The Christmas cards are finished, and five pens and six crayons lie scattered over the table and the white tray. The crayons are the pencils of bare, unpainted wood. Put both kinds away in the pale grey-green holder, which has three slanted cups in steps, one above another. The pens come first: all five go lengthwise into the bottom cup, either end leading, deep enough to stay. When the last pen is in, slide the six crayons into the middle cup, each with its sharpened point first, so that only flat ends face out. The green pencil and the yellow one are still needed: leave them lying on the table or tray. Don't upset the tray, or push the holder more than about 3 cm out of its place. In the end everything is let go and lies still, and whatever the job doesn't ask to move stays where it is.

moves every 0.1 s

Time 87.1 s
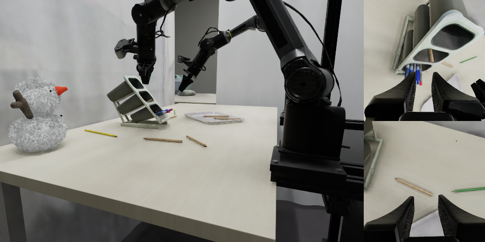C511 R500516522444583501501499600034 L468503456487582555506445583024

R498514497499489498500 L488478477499499512500
R497515497499487498500 L488475474499499513500
R495517498499485498500 L487471469498499515500
R495518497498484498500 L484467467498499516500
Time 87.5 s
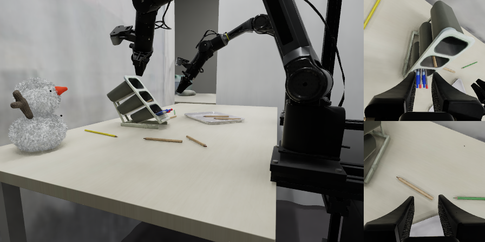C511 R498518522444582494488499599034 L464496448476581554511447584024

R495518497498484499500 L483466466498499517500
R496518497497484499500 L484467467499499517500
R496520497497482500500 L485468467498499517500
R496520496497482500500 L486470469498499516500
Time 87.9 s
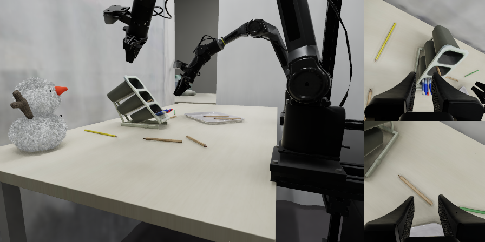C511 R496522523444581484472500596034 L459486438463576553518450585024

R497519496497484500500 L487474473498500514500
R497519496496482501500 L492483483499500510500
R496520496496480502500 L496491492499500506500
R497521496495478504500 L498496497500500504500
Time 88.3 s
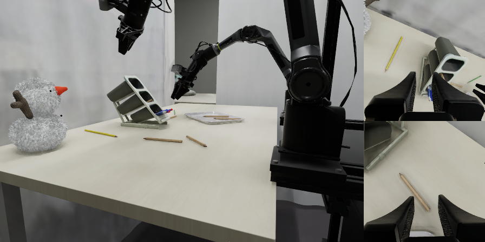C511 R493526524444578473455499589034 L456481432456573551522453586024

R499521495495479504500 L499497499
R500517494496483503500 L499496499
R501515494497488502500 L499495499
R502514493497491502500 L500495500
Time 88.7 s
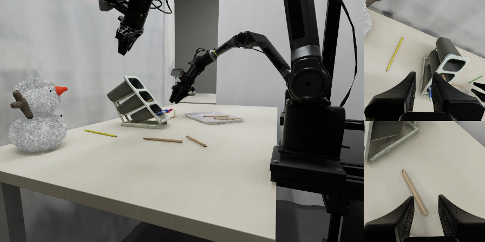C511 R492530525445575463442498581034 L456482432455573551522454586024

R502514494497492501500 L500495500
R502515494496492501500 L500495500
R503515495496492501500 L499496500
R503512494496493500500 L499496500
